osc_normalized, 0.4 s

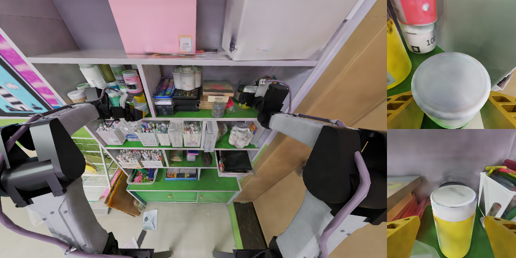R 599 -304 359, 100 -3 -5, -3 -100 -1, 81. L 539 288 282, 65 -67 -36, -68 -73 12, 58. Camera 42 7 610, 74 0 -67, 0 -100 1

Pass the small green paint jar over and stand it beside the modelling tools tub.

[-0.322, 0.051, 0.031, 0.001, 0.001, 0.216, -0.88, -0.241, 0.085, 0.028, -0.005, 0.001, -0.035, 0.02]
